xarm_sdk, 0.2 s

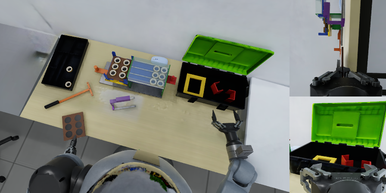R 419 -331 117, 93 27 -26, 28 -96 0, 103. L 95 394 16, 100 7 0, 0 0 -100, 5. Camera 124 8 948, 30 8 -95, 25 -97 0
right.set_servo_cartesian([418.7, -330.6, 116.6, -179.8, -74.9, 15.9])
right.set_gripper_position(850)
left.set_servo_cartesian([95.1, 394.1, 16.3, -90.1, -0.2, -85.8])
left.set_gripper_position(39)

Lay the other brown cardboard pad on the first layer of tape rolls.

left.set_servo_cartesian([115.5, 388.8, 67.4, -89.6, -0.2, -86.9])
left.set_gripper_position(0)
